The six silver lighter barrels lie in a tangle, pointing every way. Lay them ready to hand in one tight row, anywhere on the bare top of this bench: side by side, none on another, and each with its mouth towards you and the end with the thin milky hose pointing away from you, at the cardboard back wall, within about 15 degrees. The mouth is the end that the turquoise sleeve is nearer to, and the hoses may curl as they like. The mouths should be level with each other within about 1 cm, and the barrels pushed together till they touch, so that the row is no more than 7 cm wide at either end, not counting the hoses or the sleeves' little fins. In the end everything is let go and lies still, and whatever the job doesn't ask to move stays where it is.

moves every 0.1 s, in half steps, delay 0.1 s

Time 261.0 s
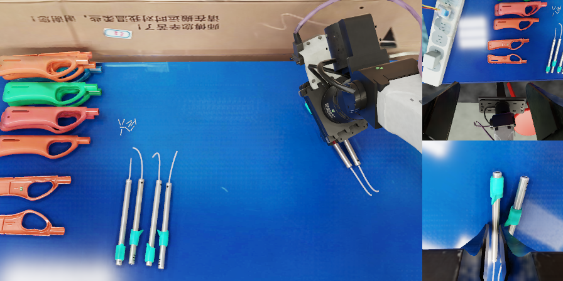C568 R543706335485594530589500546012 L406632313501589546600501494087

R498508494
R498508494
R498508494
R498508494
R500508494496500500490
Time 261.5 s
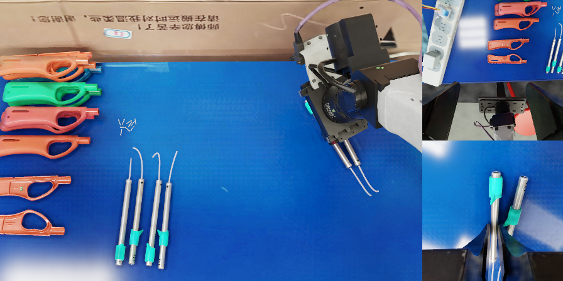C568 R544706335485594530589500546010 L406632313501589546600501494087

R500508494496500500490
R500508494496500500493
R500508494496500500493
R500508494496500500493
R500508494
R500508494
R500508494
R500508494
R500508494
R500508494
R500508494
R500508494
R500508494
R500508494
R500508494
R500508494
R500508494
R498484500502500502493
R496462506508500504493
R495438512514500505493
R493414518522500507493
R483404511524486505493
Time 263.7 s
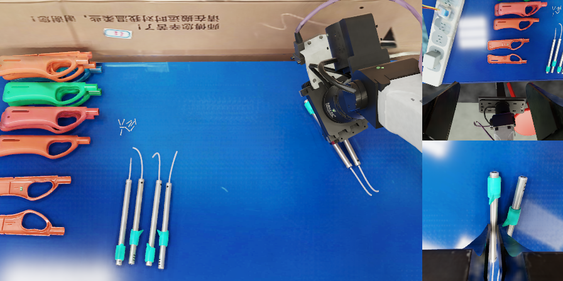C568 R544706335485594530589500546008 L406632313501589546600501494087

R470396506524474503493
R447416483518446495493
R426440460509420485493
R405450443505394480493
